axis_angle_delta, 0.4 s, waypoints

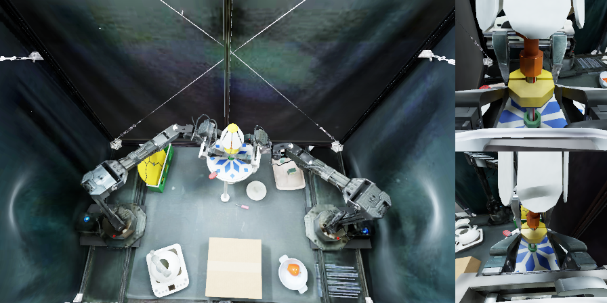R 257 -34 312, 15 96 -23, 99 -15 -1, 54. L 261 -9 313, -17 -94 -29, -98 18 1, 54. Camera -204 -2 1250, 43 0 -90, 1 -100 1

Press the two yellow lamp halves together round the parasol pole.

right position: -1.5 0.9 -0.4; rotation: -0.94 0.24 -0.25 4.9; gripper: 1.3
left position: -2.7 -1.3 0.0; rotation: 0.75 -0.05 -0.66 4.7; gripper: 1.3
